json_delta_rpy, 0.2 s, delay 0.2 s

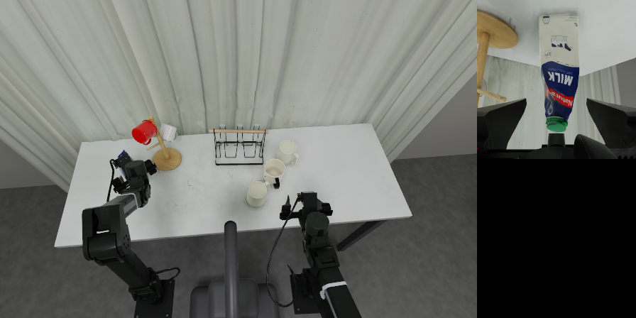R 274 -247 237, 93 1 -36, -2 100 -1, 83. L 434 387 173, 68 47 -56, -58 81 -1, 84. Camera -100 -9 1111, 53 -3 -85, -4 -100 1

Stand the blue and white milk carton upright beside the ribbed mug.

{"right": {"position": {"x": -0.2, "y": -0.8, "z": 0.4}, "grip": 1.00}, "left": {"position": {"x": -0.6, "y": 0.0, "z": -0.1}}}
